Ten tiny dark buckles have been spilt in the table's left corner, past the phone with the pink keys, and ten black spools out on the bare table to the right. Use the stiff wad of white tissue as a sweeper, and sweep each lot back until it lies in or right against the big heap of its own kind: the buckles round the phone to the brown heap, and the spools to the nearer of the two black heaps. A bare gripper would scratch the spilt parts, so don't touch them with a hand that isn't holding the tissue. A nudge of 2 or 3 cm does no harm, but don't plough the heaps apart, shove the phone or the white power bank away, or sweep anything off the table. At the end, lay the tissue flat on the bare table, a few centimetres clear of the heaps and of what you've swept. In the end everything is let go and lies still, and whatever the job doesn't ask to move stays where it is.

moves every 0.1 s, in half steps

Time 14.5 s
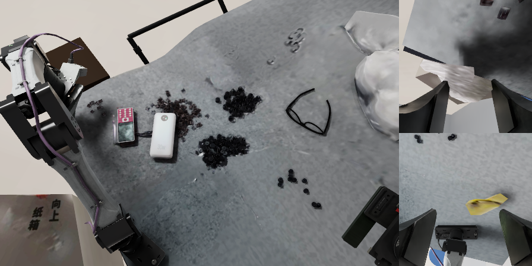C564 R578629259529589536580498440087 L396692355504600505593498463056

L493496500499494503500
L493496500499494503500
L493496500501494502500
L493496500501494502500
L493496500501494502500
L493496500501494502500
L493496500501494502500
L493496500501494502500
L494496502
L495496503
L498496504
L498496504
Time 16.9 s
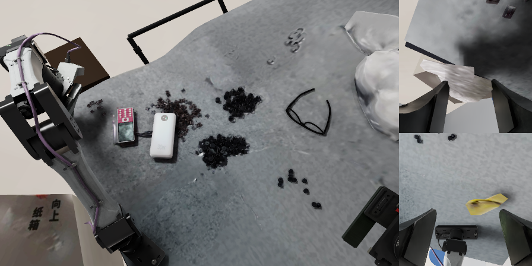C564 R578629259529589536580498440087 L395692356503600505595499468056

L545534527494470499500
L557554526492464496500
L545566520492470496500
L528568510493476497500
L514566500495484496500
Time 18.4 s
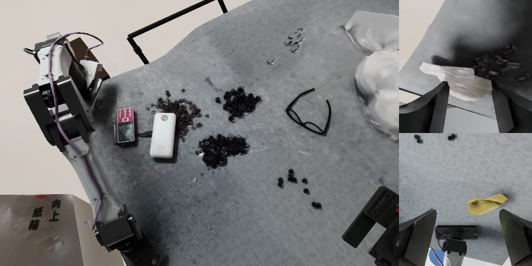C564 R578629259529589536580498440087 L405704369500600503596501474056

L578536553494558487500
L578536543493560486500
L577536537493562486500
L576534533491562484500
L576534530491564484500
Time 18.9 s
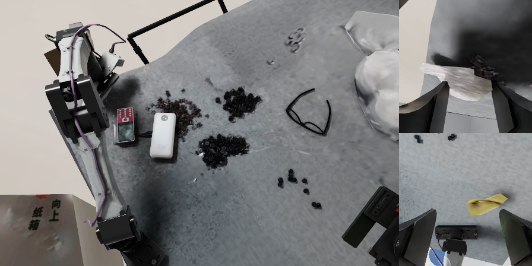C564 R578629259529589536580498440087 L414704379500600503583502445056

L580534525493564483500
L584534520493566483500
L592534517494566480500
L599532517494566480500
L605532515492566478500
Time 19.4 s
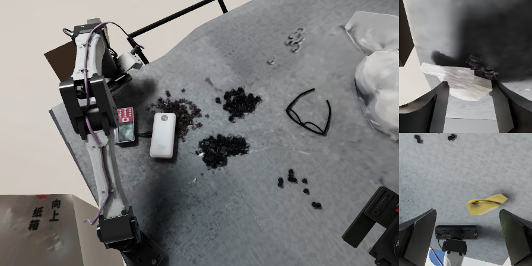C564 R578629259529589536580498440087 L422704384501600503562501422056

L610532514492566478500
L612530508492566478500
L608532501489564481500
L608530494489564481500
L609526488488564482500
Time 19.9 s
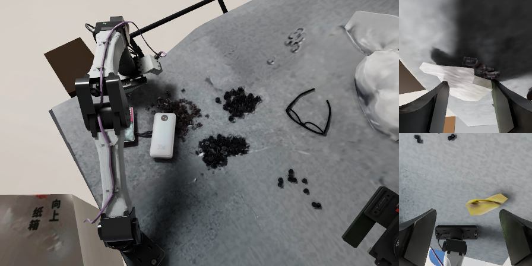C564 R578629259529589536580498440087 L436704388504600502529500404056

L612524479486562483500
L616518471486562483500
L624512461486560483500
L624508458488558482500
L614508453490550482500
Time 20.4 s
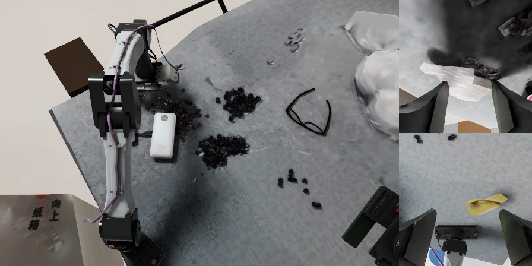C564 R578629259529589536580498440087 L451703386504600497498497400056

L601506452491544484500
L587508454493536483500
L575508458494530485500
L556482471494522485500
L539456483493516486500
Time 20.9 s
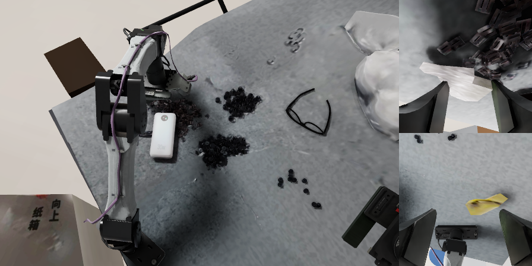C564 R578629259529589536580498440087 L459703381505600496484497401056

L527418486494510487500
L515392487493506490500
L504406468487490492500
L494426449483474493500
L481456433477462494500
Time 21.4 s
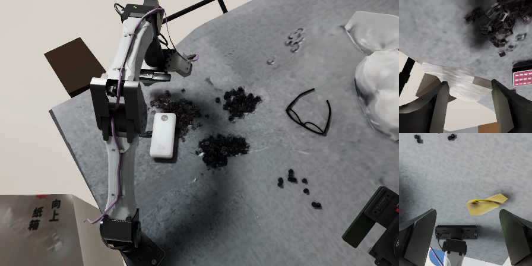C564 R578629259529589536580498440087 L461684385508600503488504401056

L467462431478452493500
L456454436484448494500
L452448438489446495500
L451444439495446496500
L450442438498446497500
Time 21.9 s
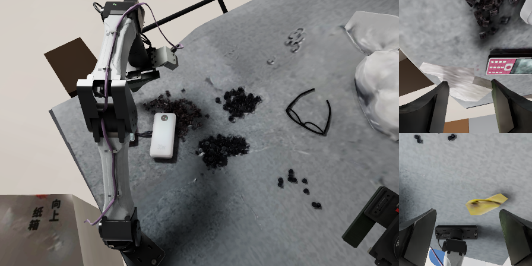C564 R578629259529589536580498440087 L450681378508600498521497402056

L448452436499446496500
L446464443501446497500
L445478448502446499500
L443480457504446499500
L443480459506448501500
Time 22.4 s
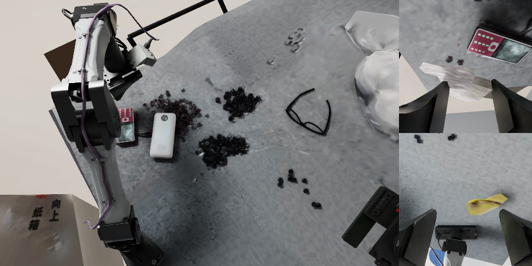C564 R578629259529589536580498440087 L437678368509600499553494416056

L439478462507448503500
L438480460507448503500
L438484460507448503500
L438490460505448504500
L438492460505448504500
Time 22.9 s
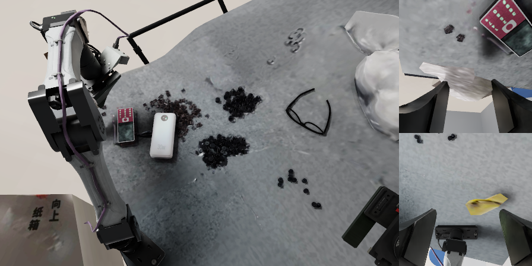C564 R578629259529589536580498440087 L422679361507600501579495439056

L441496460505448504500
L441496460505450504500
L462494473505464504500
L467496477505468504500
L474498479505472504500
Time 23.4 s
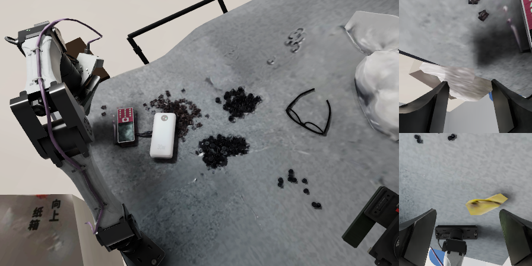C564 R578629259529589536580498440087 L411683356505600502593496463056

L475500478505472504500
L478496479505478504500
L481494484505480504500
L488496489505484504500
L493500490505486504500
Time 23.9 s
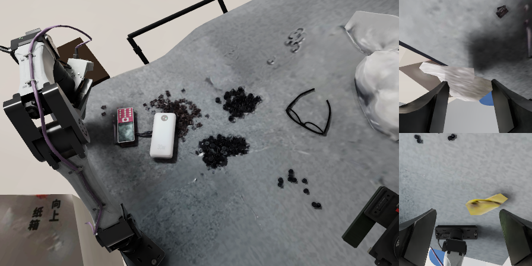C564 R578629259529589536580498440087 L406686353504600503597497476056

L495504489504486502500
L492504488504486502500
L490502490505486504500
L493504490504488502500
L499498491502492503500
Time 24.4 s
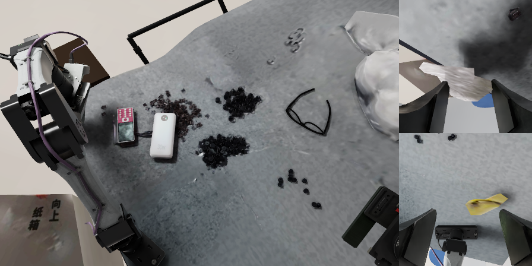C564 R578629259529589536580498440087 L404690352503600504599498484056

L501494494
L504496495
L504498492
L500500500
L500500500
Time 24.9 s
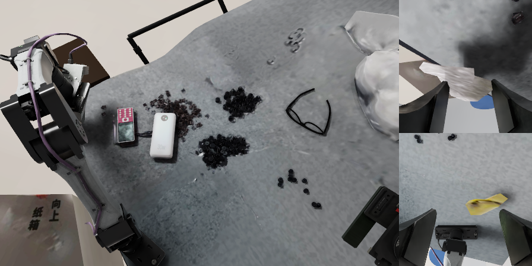C564 R578629259529589536580498440087 L404690353502600504599498486056

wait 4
L502498496
L502498496
L502498496
L502498496
L504498495
L502498496
L504498495
L504498495
L504498495
L504498495
L504498495
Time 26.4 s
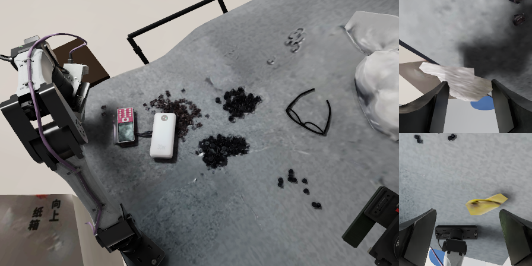C564 R578629259529589536580498440087 L404691353502600505599499486056

L502498496
L502494499
L502494499
L502494499
L502494499
L502494499
L502494499
L500494500
L500494500
L500494500
L500494500
L500492500
L521500512497492499500
L539508524497482499500
L557526533494472499500
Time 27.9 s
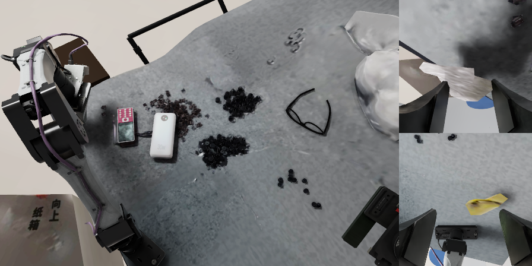C564 R578629259529589536580498440087 L405691353501600504599499490056

L571544543493468497500
L554560536493472497500
L531576524492476496500
L509578513493482497500
L503580505493490497500
